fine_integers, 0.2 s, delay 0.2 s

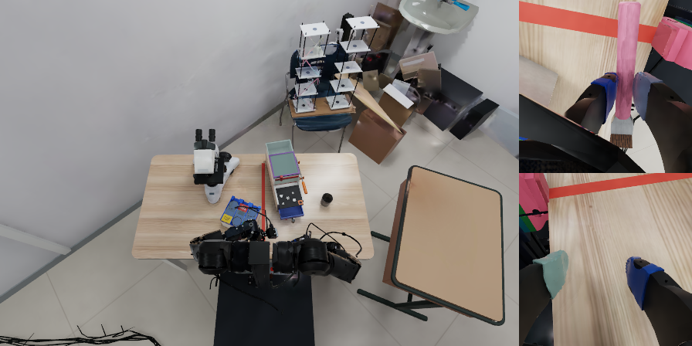R 127 -132 48, 16 87 -47, 98 -18 0, 43. L 130 20 85, -11 -15 -98, -97 -20 14, 12. Camera -167 -11 1354, 47 2 -88, 1 -100 -2
12722,-13190,4803,-17246,-14283,-10349,4332,13009,1959,8492,22940,-18603,162,1230

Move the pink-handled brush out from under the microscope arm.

12699,-13199,4794,-17278,-14293,-10327,4428,14180,-4892,3241,19440,-23134,1360,0
